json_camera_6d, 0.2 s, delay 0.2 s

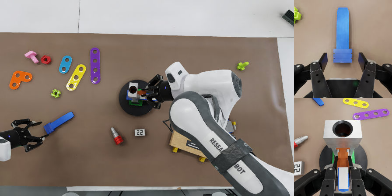R -10 -20 614, -68 5 73, 11 -98 17, 21. L -488 149 688, 34 -10 94, 56 82 -11, 68. Camera 765, 2 -16 -99
{"right": {"position": [-0.010, -0.020, 0.614], "rotation": [-0.721, -0.193, -0.666, 0.110, -0.980, 0.165], "gripper": 0.021}, "left": {"position": [-0.488, 0.149, 0.688], "rotation": [0.759, -0.558, -0.336, 0.556, 0.824, -0.112], "gripper": 0.068}}

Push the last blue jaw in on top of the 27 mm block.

{"right": {"position": [-0.010, -0.020, 0.614], "rotation": [-0.721, -0.194, -0.665, 0.111, -0.980, 0.165], "gripper": 0.000}, "left": {"position": [-0.486, 0.150, 0.715], "rotation": [0.763, -0.559, -0.325, 0.554, 0.824, -0.116], "gripper": 0.068}}
